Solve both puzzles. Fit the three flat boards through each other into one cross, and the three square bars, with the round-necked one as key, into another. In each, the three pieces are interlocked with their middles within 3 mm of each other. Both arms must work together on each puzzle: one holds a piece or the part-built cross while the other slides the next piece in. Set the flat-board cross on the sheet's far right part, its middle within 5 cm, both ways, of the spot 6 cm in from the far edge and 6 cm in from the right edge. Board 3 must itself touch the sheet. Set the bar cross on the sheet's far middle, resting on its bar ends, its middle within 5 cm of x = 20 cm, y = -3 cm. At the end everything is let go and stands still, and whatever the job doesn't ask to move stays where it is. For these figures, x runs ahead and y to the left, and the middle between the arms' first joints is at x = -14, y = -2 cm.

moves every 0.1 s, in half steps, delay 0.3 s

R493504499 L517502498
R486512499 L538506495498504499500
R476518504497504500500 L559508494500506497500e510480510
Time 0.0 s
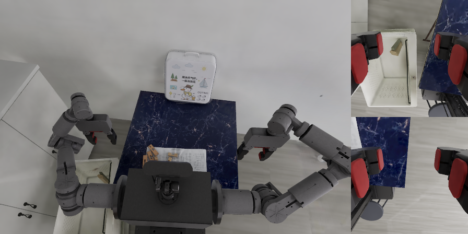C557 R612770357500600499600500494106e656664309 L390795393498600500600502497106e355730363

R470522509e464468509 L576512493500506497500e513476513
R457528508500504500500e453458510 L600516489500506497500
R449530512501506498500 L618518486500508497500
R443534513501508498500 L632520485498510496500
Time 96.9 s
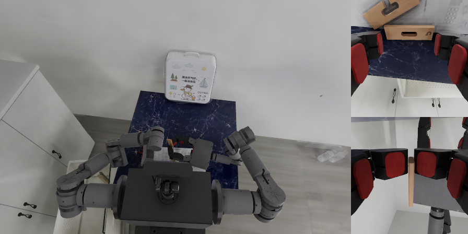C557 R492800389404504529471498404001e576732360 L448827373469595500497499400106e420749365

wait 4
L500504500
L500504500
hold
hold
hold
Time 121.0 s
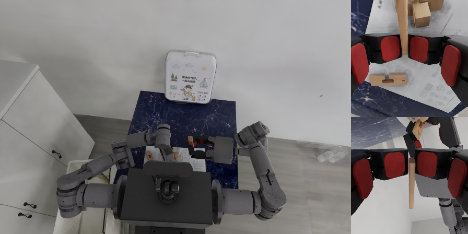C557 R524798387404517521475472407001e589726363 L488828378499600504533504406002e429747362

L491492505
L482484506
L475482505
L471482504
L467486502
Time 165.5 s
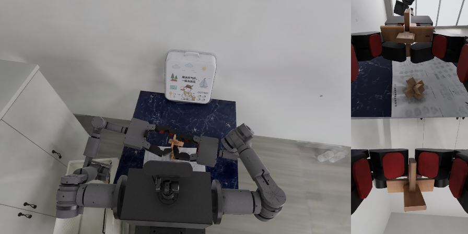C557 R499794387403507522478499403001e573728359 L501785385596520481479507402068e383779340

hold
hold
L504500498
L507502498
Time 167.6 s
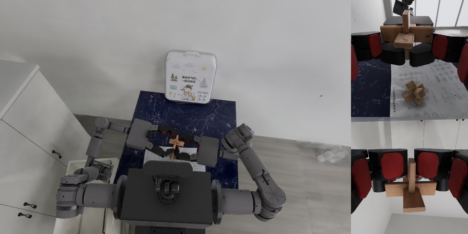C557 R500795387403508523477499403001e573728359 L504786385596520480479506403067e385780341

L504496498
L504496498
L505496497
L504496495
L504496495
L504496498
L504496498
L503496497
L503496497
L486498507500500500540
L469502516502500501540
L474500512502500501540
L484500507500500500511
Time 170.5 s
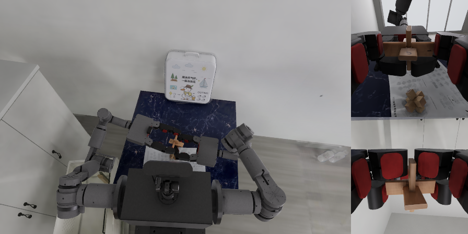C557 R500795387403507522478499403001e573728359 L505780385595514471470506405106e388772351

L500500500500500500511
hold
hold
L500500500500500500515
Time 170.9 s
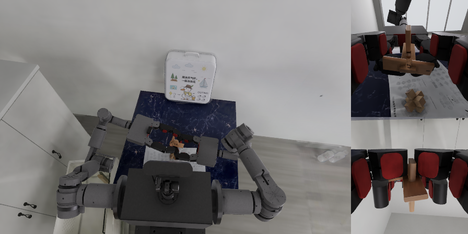C557 R499795386403507522478499402001e573728359 L505779385595514471470506405084e388772351

hold
L500500500500500500506
L500500500500500500509
hold
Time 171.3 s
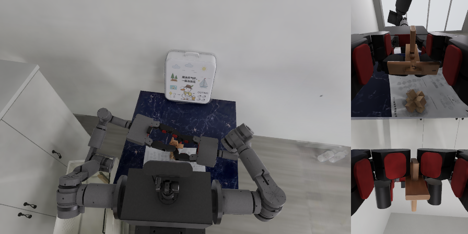C557 R499795386403507522478499402001e573728359 L505779385594515471470506405078e388772351

L500500500500500500512
hold
hold
L500500500500500500515
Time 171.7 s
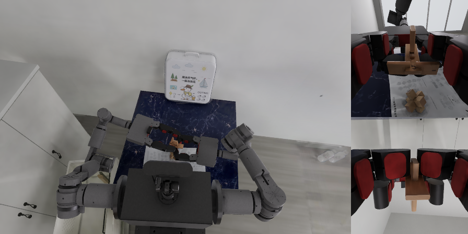C557 R499795386403507522478499402001e573728359 L505780385594515471469506405075e388772351

hold
L500500500500500500510
hold
hold
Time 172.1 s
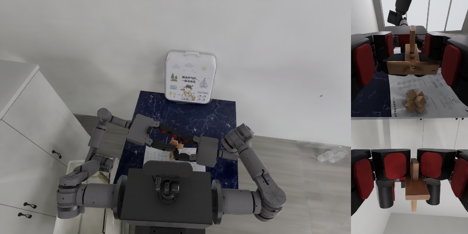C557 R499795386403507522478499402001e573728359 L505780385594515471469506405083e388772351

L500500500500500500515
hold
L500500500500500500507
L500500500500500500509
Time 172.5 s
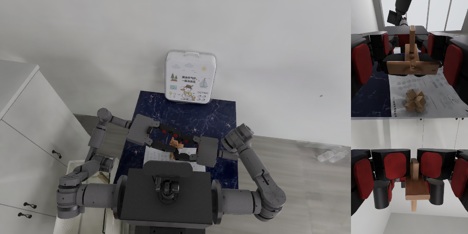C557 R499795386403507522478499402001e573728359 L505780385594515471469506405076e388772351

hold
L500500500500500500514
hold
hold
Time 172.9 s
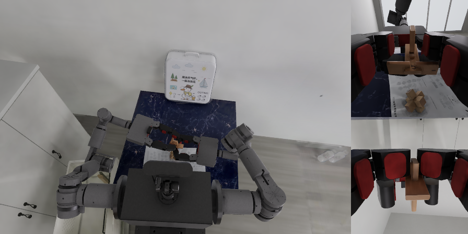C557 R499795386403507522478499402001e573728359 L505780385594515471469506405085e388772351

L500500500500500500514
hold
L500500500500500500510
hold
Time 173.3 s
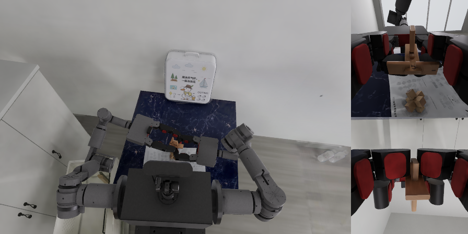C557 R499795386403507522478499402001e573728359 L505780385594515471469506405071e388772351

hold
L500500500500500500517
hold
L500500500500500500507
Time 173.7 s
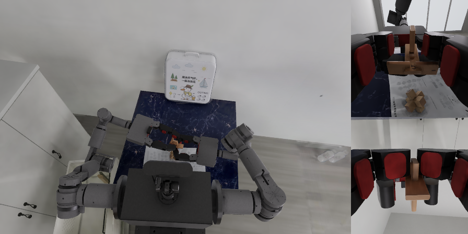C557 R499795386403507522478499402001e573728359 L505780385594515471469506405081e388772351

L500500500500500500508
hold
L500500500500500500513
hold
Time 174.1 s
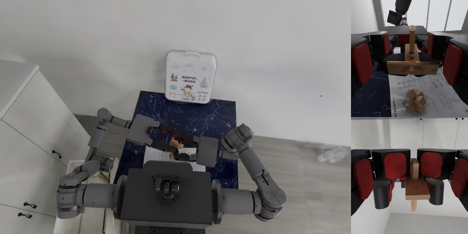C557 R499795386403507522478499402001e573728359 L505780385594515471469506405065e388772351

hold
L500500500500500500513
hold
L503500500500500500512
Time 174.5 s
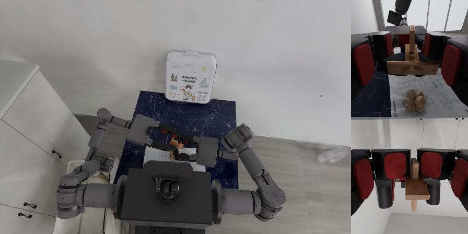C557 R499795386403507522478499402001e573728359 L505780385594515471469506405085e388772351

L504500501
L506500499
L505500497500500500517
hold
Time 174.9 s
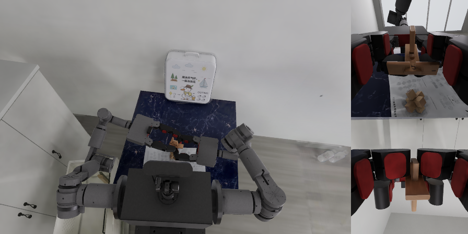C557 R499795386403507522478499402001e573728359 L505779385594514470469506405066e388772351

L501500498500500500506
L502500501500500500507
hold
L500500500500500500515
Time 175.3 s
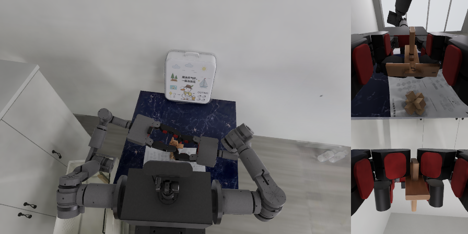C557 R499795386403507522478499402001e573728359 L506779385594514470469506405085e388772350

hold
hold
L500500500500500500512
hold
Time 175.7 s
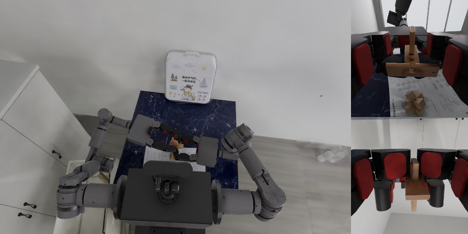C557 R499795386403507522478499402001e573728359 L506779385594514470469506405074e388772350

L500500500500500500513
hold
hold
L500500500500500500516
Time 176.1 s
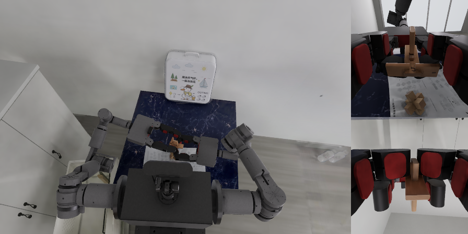C557 R499795386403507522478499402001e573728359 L506779385594514470469506405083e388772350

hold
L500500500500500500509
hold
hold
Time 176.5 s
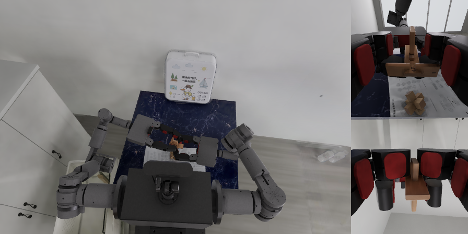C557 R499795386403507522478499402001e573728359 L506779385594514470469506405083e388772350

L500500500500500500512
hold
L500500500500500500505
L500500500500500500512
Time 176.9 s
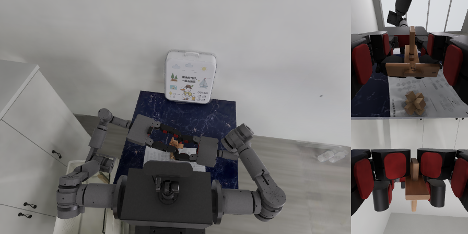C557 R499795386403507522478499402001e573728359 L506779385594514470469506405076e388772350

hold
L500500500500500500511
hold
hold
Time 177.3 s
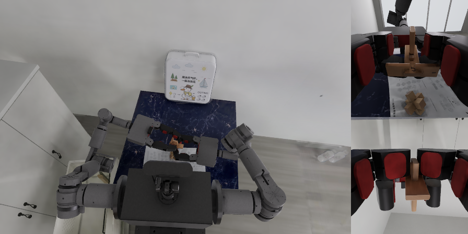C557 R499795386403507522478499402001e573728359 L506779385594514470469506405085e388772350

L500500500500500500518
hold
L500500500500500500507
L500500500500500500507
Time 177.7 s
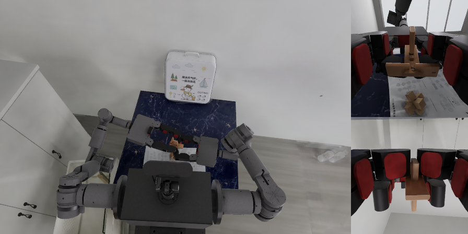C557 R499795386403507522478499402001e573728359 L506779385594514470469506405074e388772350

hold
L500500500500500500512
hold
hold
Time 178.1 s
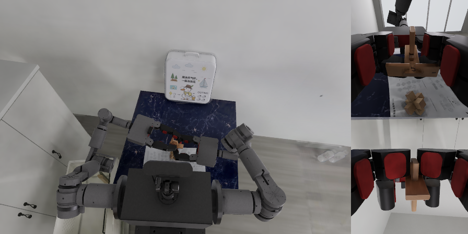C557 R499795386403507522478499402001e573728359 L506779385594514470469506405086e388772350

L500500500500500500514
hold
L500500500500500500511
hold
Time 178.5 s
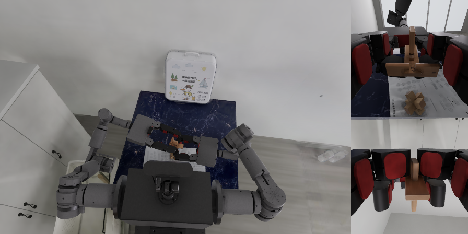C557 R499795386403507522478499402001e573728359 L506779385594514470469506405069e388772350

hold
L500500500500500500517
hold
L500500500500500500506
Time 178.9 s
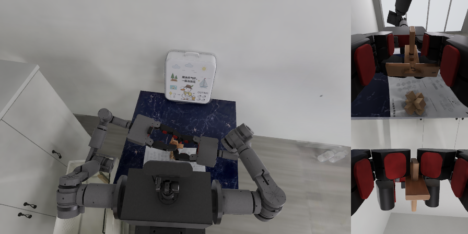C557 R499795386403507522478499402001e573728359 L506779385594514470469506405085e388772350

L500500500500500500508
hold
L500500500500500500511
hold
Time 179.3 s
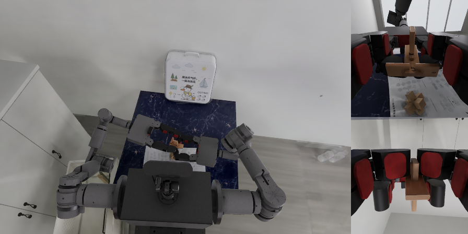C557 R499795386403507522478499402001e573728359 L506779385594514470469506405067e388772350

hold
L500500500500500500514
hold
L500500500500500500510
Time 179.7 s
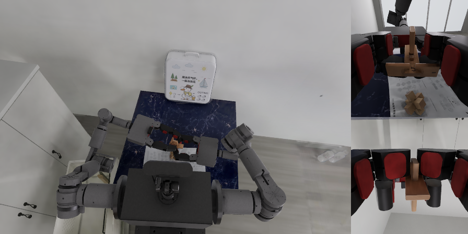C557 R499795386403507522478499402001e573728359 L506779385594514470469506405086e388772350

hold
hold
L500500500500500500516
hold
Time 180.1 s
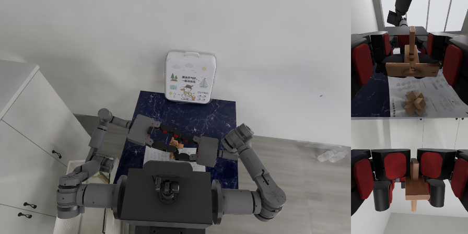C557 R499795386403507522478499402001e573728359 L506779385594514470469506405064e388772350

L500500500500500500507
L500500500500500500509
hold
L500500500500500500514
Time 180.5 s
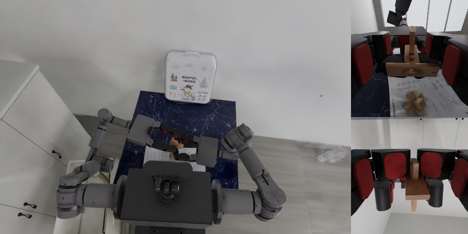C557 R499795386403507522478499402001e573728359 L506779385594514470469506405085e388772350

hold
hold
L500500500500500500514
hold
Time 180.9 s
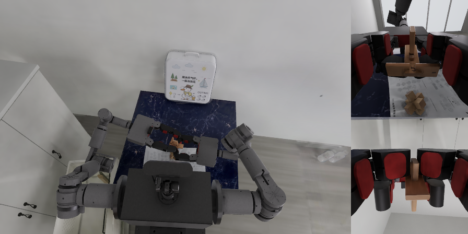C557 R499795386403507522478499402001e573728359 L506779385594514470469506405071e388772350

L500500500500500500510
hold
hold
L500500500500500500517
